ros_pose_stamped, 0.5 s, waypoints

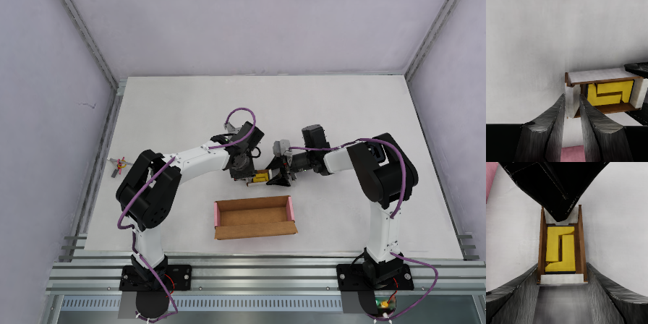R 313 -24 18, -9 95 -30, 100 9 0, 45. L 310 46 28, 38 -12 -92, 11 -98 18, 14. Camera -167 21 946, 50 4 -87, 0 -100 -4
right_pose: {position: {x: 0.3134, y: -0.0239, z: 0.0180}, orientation: {x: -0.544, y: -0.596, z: -0.399, w: 0.436}}
right_gripper: {position: 0.0449}
left_pose: {position: {x: 0.3098, y: 0.0456, z: 0.0280}, orientation: {x: 0.976, y: 0.071, z: 0.190, w: 0.077}}
left_gripper: {position: 0.0143}

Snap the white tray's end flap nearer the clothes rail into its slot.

right_pose: {position: {x: 0.3135, y: -0.0240, z: 0.0180}, orientation: {x: -0.544, y: -0.596, z: -0.399, w: 0.436}}
right_gripper: {position: 0.0383}
left_pose: {position: {x: 0.3115, y: 0.0451, z: 0.0241}, orientation: {x: 0.980, y: 0.063, z: 0.188, w: 0.007}}
left_gripper: {position: 0.0091}
